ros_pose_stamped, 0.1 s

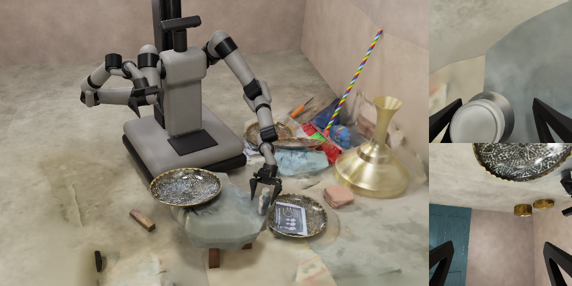R 275 -259 541, 78 -3 -63, 2 100 -2, 89. L 649 12 284, 45 -54 -71, -77 -64 1, 71. Camera 1642 -719 1373, -73 39 -56, 47 88 0
right_pose: {position: {x: 0.2748, y: -0.2590, z: 0.5409}, orientation: {x: 0.007, y: 0.902, z: -0.014, w: 0.432}}
right_gripper: {position: 0.0892}
left_pose: {position: {x: 0.6495, y: 0.0119, z: 0.2838}, orientation: {x: 0.839, y: -0.389, z: 0.344, w: 0.163}}
left_gripper: {position: 0.0710}

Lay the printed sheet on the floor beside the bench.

left_gripper: {position: 0.0725}
